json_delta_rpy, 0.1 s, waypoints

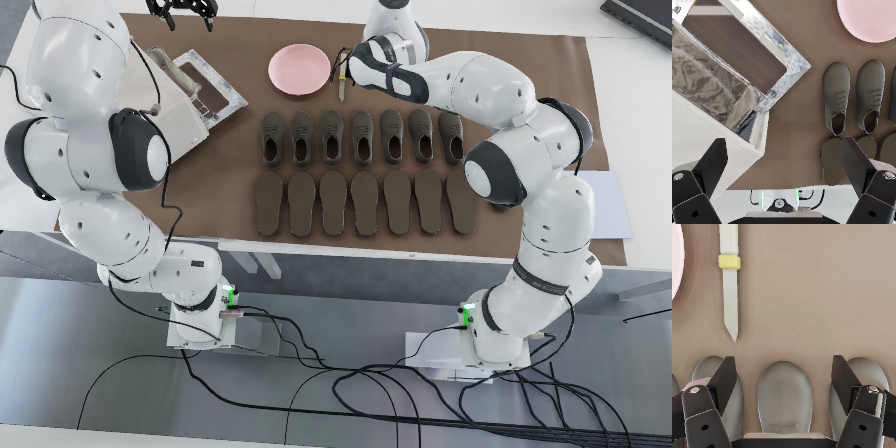R 614 -19 96, 13 11 -99, 5 -99 -11, 74. L 555 409 332, -8 -3 -100, 0 -100 3, 88. Camera -180 20 1085, 33 2 -94, 6 -100 0

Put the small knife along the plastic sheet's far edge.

{"right": {"position": {"x": 68.4, "y": 44.4, "z": -18.1}, "rotation": {"roll": -0.2, "pitch": -3.5, "yaw": -2.3}, "grip": 0.84}}
